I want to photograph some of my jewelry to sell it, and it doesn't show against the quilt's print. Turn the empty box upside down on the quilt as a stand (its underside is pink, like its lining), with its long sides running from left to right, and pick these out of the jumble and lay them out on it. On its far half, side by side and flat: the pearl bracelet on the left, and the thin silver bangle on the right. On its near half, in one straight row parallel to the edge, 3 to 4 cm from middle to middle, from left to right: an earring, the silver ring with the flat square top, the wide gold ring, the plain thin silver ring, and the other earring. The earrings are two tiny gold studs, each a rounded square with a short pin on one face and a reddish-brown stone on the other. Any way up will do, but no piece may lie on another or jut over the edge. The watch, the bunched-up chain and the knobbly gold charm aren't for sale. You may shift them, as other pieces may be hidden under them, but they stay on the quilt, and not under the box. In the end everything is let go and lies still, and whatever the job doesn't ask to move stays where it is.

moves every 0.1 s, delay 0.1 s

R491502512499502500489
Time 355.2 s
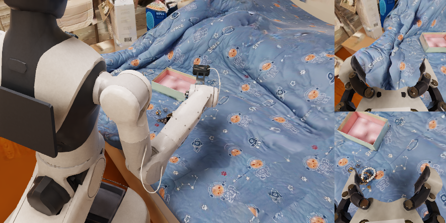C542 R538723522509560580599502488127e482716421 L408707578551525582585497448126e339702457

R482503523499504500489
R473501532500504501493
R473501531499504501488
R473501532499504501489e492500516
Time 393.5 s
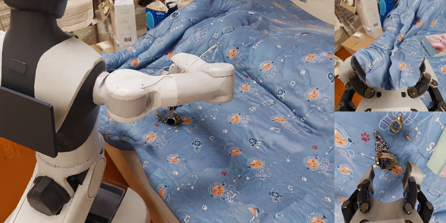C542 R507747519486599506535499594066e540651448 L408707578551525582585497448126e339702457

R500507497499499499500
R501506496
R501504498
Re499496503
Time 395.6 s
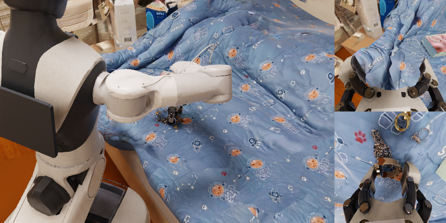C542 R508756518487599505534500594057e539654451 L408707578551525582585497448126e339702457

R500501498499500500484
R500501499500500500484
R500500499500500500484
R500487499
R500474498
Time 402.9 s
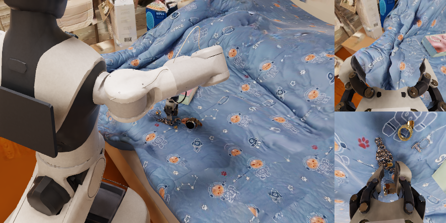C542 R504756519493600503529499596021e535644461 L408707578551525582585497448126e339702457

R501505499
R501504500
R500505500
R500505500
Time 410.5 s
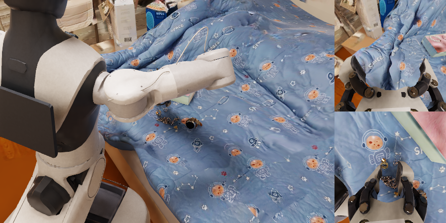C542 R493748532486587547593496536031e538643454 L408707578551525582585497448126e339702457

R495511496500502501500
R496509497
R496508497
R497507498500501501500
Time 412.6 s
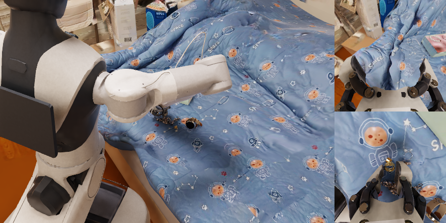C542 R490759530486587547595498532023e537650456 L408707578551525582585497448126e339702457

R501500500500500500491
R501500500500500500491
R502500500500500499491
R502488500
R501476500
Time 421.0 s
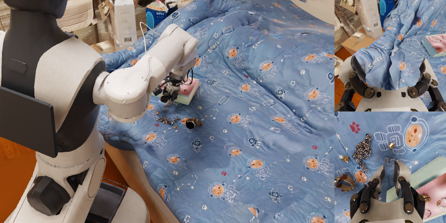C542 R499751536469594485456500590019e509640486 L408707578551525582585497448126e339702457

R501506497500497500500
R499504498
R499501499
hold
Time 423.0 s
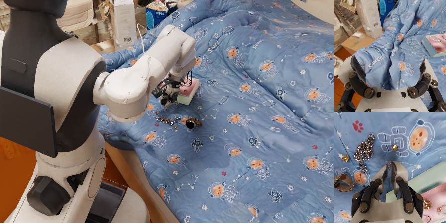C542 R499751535470594483451501587006e508640487 L408707578551525582585497448126e339702457

R501465503501501498495
R501465506502502496495
R499477517505503491495
R498489525507504486495
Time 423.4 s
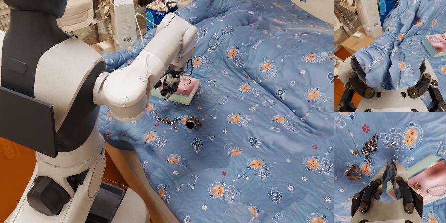C542 R500739537475596486453501588006e507629485 L408707578551525582585497448126e339702457

R495496527507504484495e473488510
R496498527507504483495e469490512
R500499526507503482495
R499499526507503483495
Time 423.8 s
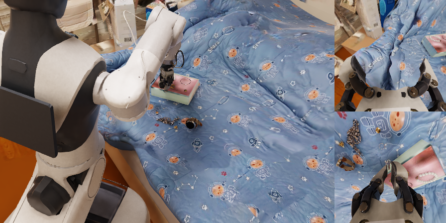C542 R500737548497600497460502592006e498625489 L408707578551525582585497448126e339702457

R497499527507504483495
R496500527507504483495e467508511
R497500526507504484495e467512510
R500499523506503485495
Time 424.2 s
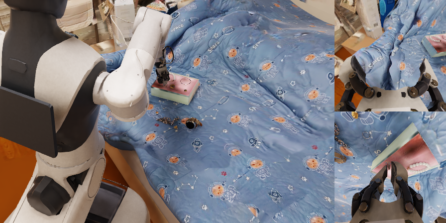C542 R499737561525597507467502594006e487628493 L408707578551525582585497448126e339702457

R500500517504502489495
R499505511503501494495
R500509508502501496495
R500509505501502496495
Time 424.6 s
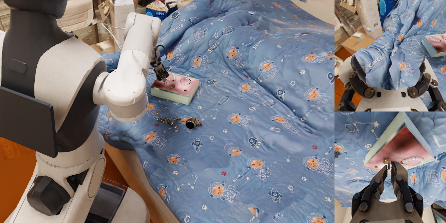C542 R499738566536593511469501595006e480633495 L408707578551525582585497448126e339702457

R499508504501501497495
R499507504501501498495
R500506504501501498495
R500506505501501497495e502512501
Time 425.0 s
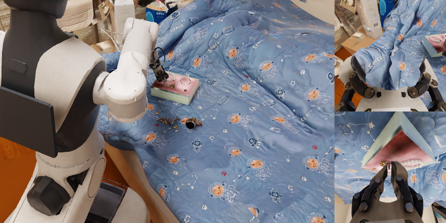C542 R499741567539591511471501596006e478637496 L408707578551525582585497448126e339702457

R500506504501501497495e503511501
R498505502
hold
hold
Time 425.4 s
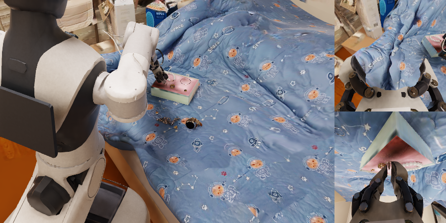C542 R499743569542590512471501596006e478641496 L408707578551525582585497448126e339702457

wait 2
R501502500
R501505499
R501505499
R501504500
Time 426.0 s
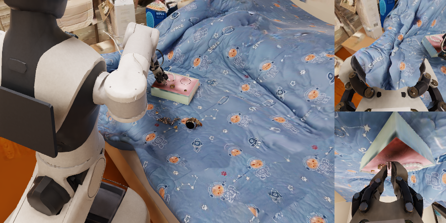C542 R499744568542590512471501596006e479642496 L408707578551525582585497448126e339702457

R501501501501500500514
R501500500500500500509
R501500499500500500506
hold
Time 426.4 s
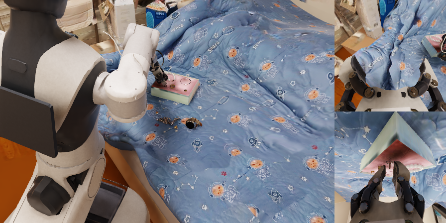C542 R499744569542590512471500596015e479642496 L408707578551525582585497448126e339702457

hold
hold
R500489500
R500479500
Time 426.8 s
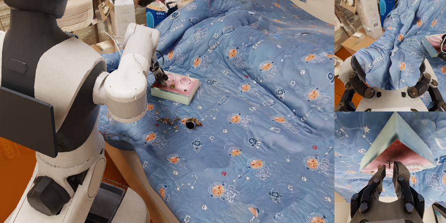C542 R499744568542590512471500596015e479641496 L408707578551525582585497448126e339702457

R498482492500506505500
R496492482500512510500
R494498474500513511500e524479493
R492499470500513512500e527477491
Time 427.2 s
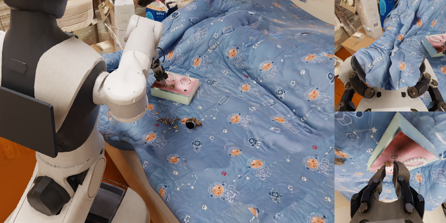C542 R498739564535593508482498598015e483634495 L408707578551525582585497448126e339702457

R488500467499514513500
R490499467499514512500
R492499468500513511505
R492500467500514512505
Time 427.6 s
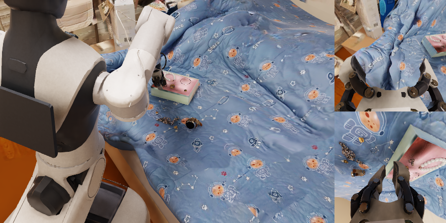C542 R494740551519598503503496600015e492626491 L408707578551525582585497448126e339702457

R492510468499512511505
R493517472499510509500
R493518476499508507500
R495519482499505504500e515510497
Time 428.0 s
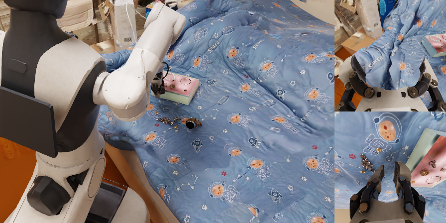C542 R491743540505600501520498598020e500622487 L408707578551525582585497448126e339702457

R496519488500502502500e511512499
R495517491500501502500
R496514492499501502500
R498511494
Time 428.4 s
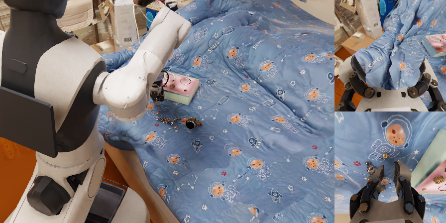C542 R490750536502600501524498597020e503626487 L408707578551525582585497448126e339702457

R499510496
R500508497500501501500
R500508497
R500507497
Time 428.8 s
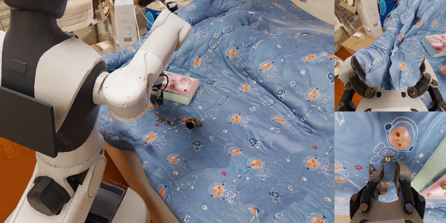C542 R489753534501600500525499597020e504628487 L408707578551525582585497448126e339702457

R499507497
R500505498500501501500
R500503499
hold
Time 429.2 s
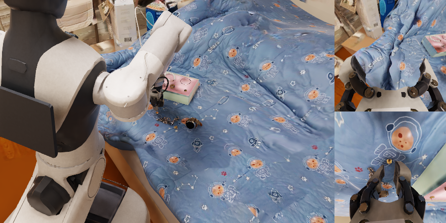C542 R489755533500600500526500596020e504629487 L408707578551525582585497448126e339702457

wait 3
R500504499
R500506499
R500507499
R500506499
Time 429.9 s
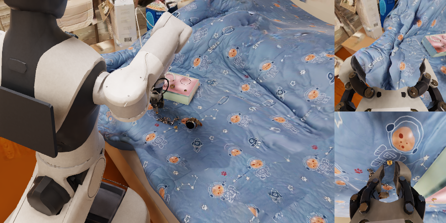C542 R489757533500600500527500596020e504630487 L408707578551525582585497448126e339702457

R500507499
R500506499
R500505500
R499504501
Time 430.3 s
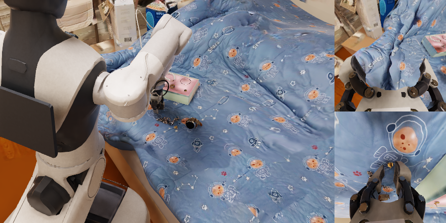C542 R489759532500600500527500596020e504632488 L408707578551525582585497448126e339702457

R499505500
R499505500
R500504500
R500500500
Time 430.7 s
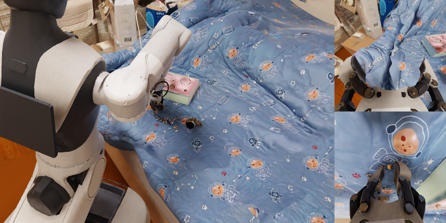C542 R489760533500600500527500596021e504633488 L408707578551525582585497448126e339702457

R500500500
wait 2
R500501500
R500502500
R500502500500500500479
R500502500500500500479
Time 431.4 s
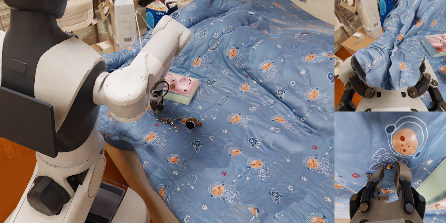C542 R489760533500600500527500596016e504633488 L408707578551525582585497448126e339702457

R500501499500500500489
R501499500500500500491
R501499500500500500491
R500499500500500500491
R500493500
R500486500
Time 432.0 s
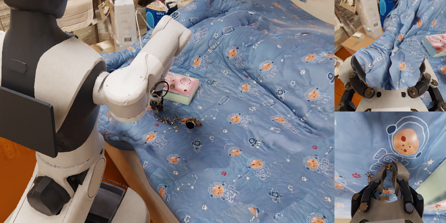C542 R489760532499600500527500596010e504633488 L408707578551525582585497448126e339702457

R501474501
R500466501
R500476502
R500490501
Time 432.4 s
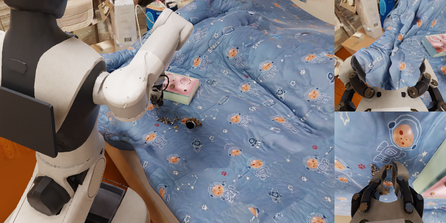C542 R489751532500600500527500596010e505626486 L408707578551525582585497448126e339702457

hold
hold
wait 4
R499487501
R499474501
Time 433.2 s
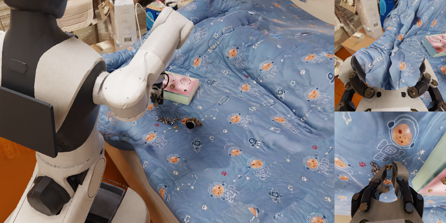C542 R489749532500600500527500596010e505624485 L408707578551525582585497448126e339702457

R501476518503500499491
R502486531505500499491
R501493531504500499491
R500497531504500500491
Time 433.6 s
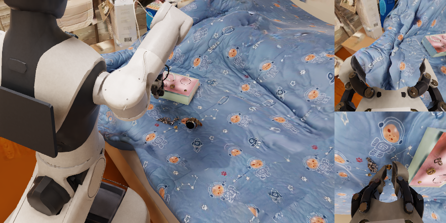C542 R490741539500600503527497596010e504621485 L408707578551525582585497448126e339702457

R501500535505500499491e497518508
R501501537505499499491e496520508
R500502537504500500491
R500501537505500500491
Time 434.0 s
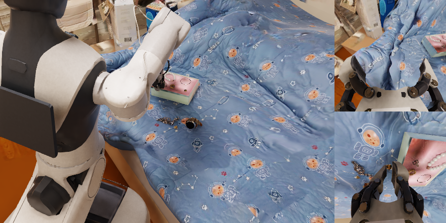C542 R491741552502600509526491596010e502627488 L408707578551525582585497448126e339702457

R500501533505500499491
R500501523503500499491
R500504517
R500506515502499500491
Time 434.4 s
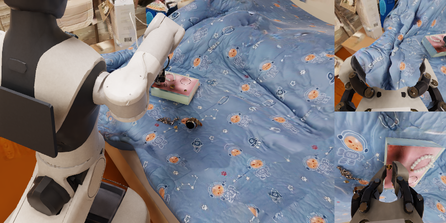C542 R491741564502599514527486595010e498633491 L408707578551525582585497448126e339702457

R499507514
R499506511502500500491
R499505509
R500504507
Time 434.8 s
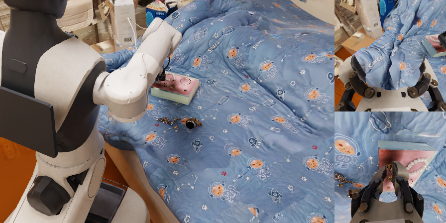C542 R491743569502599517527483595010e496638492 L408707578551525582585497448126e339702457

R500504507
R500504508
R499504507501500499491
R499503505
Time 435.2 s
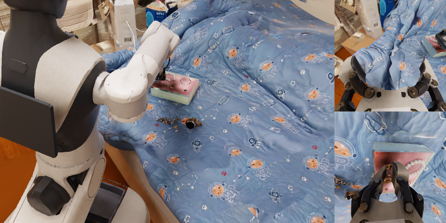C542 R491744571502599517527483595010e495641493 L408707578551525582585497448126e339702457

R499502502
hold
hold
hold
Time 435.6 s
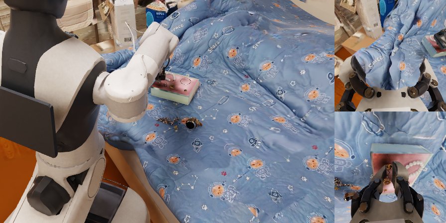C542 R491744572503598517527482595010e494642493 L408707578551525582585497448126e339702457

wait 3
R500503500
R500506500501499500491
R500506499
R499505498
R500503499500500501514
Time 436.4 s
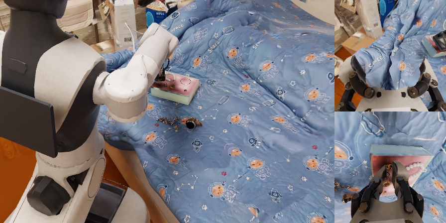C542 R491746572503598518525481595010e494643493 L408707578551525582585497448126e339702457

R500502500500500501509
R501500500500501500506
hold
hold
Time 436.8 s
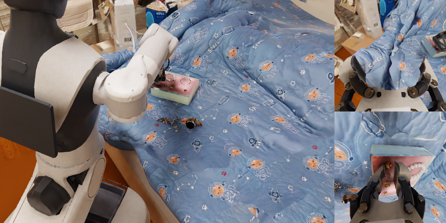C542 R491747572503598518526481595019e494643493 L408707578551525582585497448126e339702457

hold
R500490500
R500480500
R504479487498501501500
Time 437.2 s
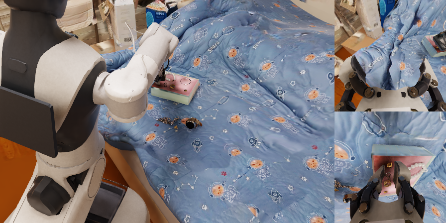C542 R491745572503598518526482595018e494641493 L408707578551525582585497448126e339702457

R507485473495502502500
R509491471495503501500
R508495471495503501507
R508498466495502501507
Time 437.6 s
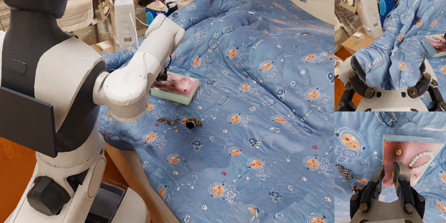C542 R493740562502599512529488595019e500633490 L408707578551525582585497448126e339702457

R510500463495503501500
R509508466495503501500
R509517470496502501500
R507520473496501501500e516507493
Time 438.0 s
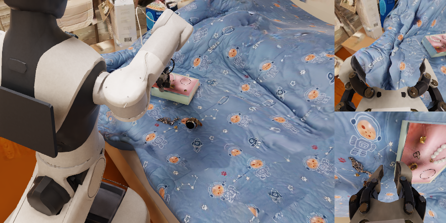C542 R497742549501600506533494594025e505628486 L408707578551525582585497448126e339702457

R504514482e512507495
R500514489
R500515493
R501517491
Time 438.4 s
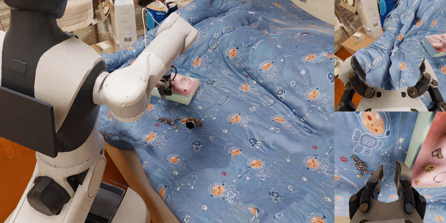C542 R498748543501600503533497594025e509630485 L408707578551525582585497448126e339702457

R501514493
R501511494
R501509495499501500500
R501508496
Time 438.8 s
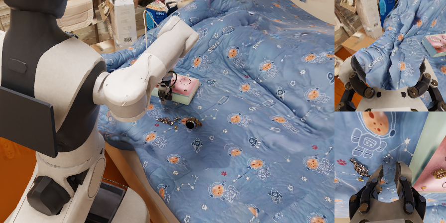C542 R499752541500600503533497594025e510633485 L408707578551525582585497448126e339702457

R501508497
R501507498
R501507497
R501505499
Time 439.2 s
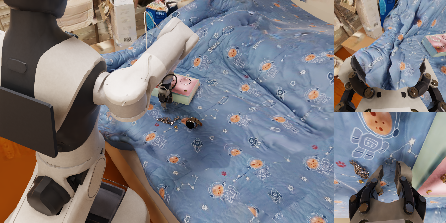C542 R499755539501600502534498594025e510634485 L408707578551525582585497448126e339702457

R501502499
hold
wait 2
R501503500
R500506500
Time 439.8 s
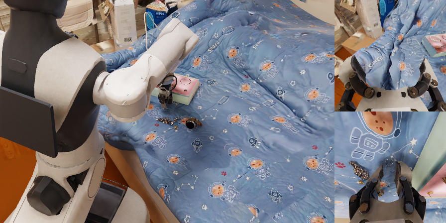C542 R499756539501600502534498594025e510635485 L408707578551525582585497448126e339702457

R500507499
R500506500
R500506500
R499506500
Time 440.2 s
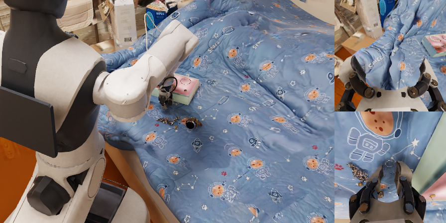C542 R499758539500600502534498594025e510637486 L408707578551525582585497448126e339702457

R499506500
R499505501
R500504501
R500504501
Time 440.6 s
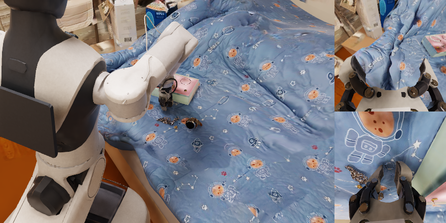C542 R499760539500600502534498594025e509638486 L408707578551525582585497448126e339702457

R500500500
R500500500
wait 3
R500501500
R500501500500500500484
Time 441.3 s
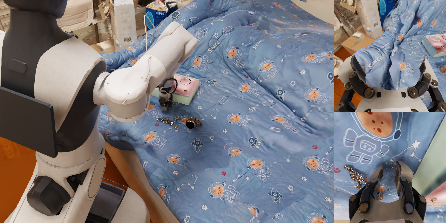C542 R499760539500600502534498594026e509638486 L408707578551525582585497448126e339702457

R500501500500500500484
R500501500500500500489
R500501500500500500492
R499501500500500500492
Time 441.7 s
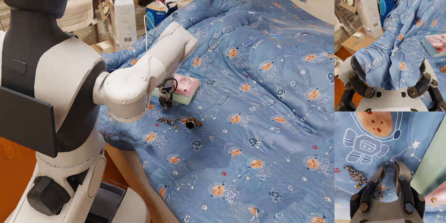C542 R499760539500600502534498594018e509638486 L408707578551525582585497448126e339702457

R499501500500500500492
R499489500
R499477499
R500468501
R500468502
R501468503
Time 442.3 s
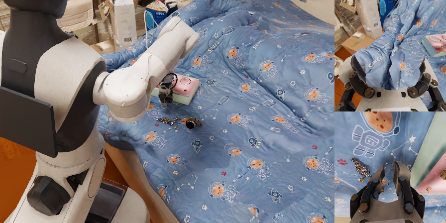C542 R499752539501600502534498594018e510632484 L408707578551525582585497448126e339702457

R501467503
R510477515502500500490
R517488527503500499490e503508500
R519495527503501499490e502514503
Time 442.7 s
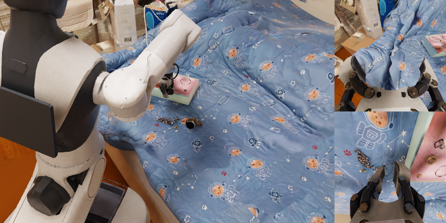C542 R502742543501600503534497594018e511627483 L408707578551525582585497448126e339702457

R516498526503501500490
R518500526
R516500525502500499490
R511500518
